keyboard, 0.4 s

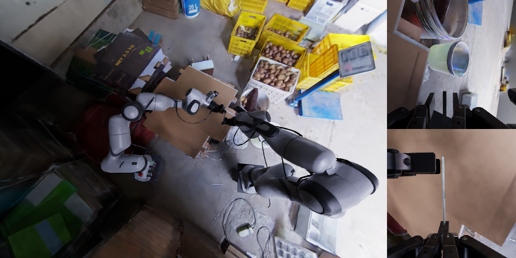R 213 947 298, -55 82 15, 79 57 -21, 1. L 219 938 393, 80 57 -20, 55 -82 -13, 30. Camera 1476, -3 97 26, 100 3 0

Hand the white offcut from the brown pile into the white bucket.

R> d62 f3 s30 k6 e13 l2 x1 L> a80 r30 w8 i1 j3 z40
